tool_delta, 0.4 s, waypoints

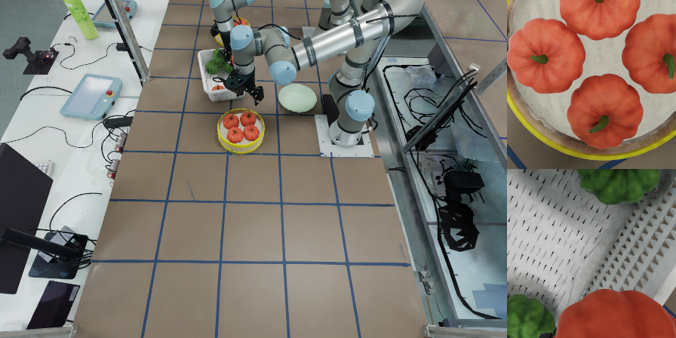R -58 879 1114, 24 97 -3, 71 -16 69, 71. L -1 833 804, 7 100 5, -83 3 56, 89. Camera 1017, 3 87 49, 100 -3 0

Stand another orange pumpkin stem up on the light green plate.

R362576530500500500474 L498499476500500500500
